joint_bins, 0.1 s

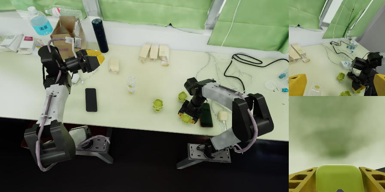R joints 23 89 49 -61 -13 53, 165 -196 33, -26 14 -95, -52 -86 2, 45. L joints 18 63 45 18 78 -32, 297 233 334, 49 -87 0, -74 -42 52, 79. Camera -161 25 852, 48 1 -88, 7 -100 2

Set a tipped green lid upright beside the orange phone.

127 128 128 128 127 127 94 128 128 128 128 128 128 213
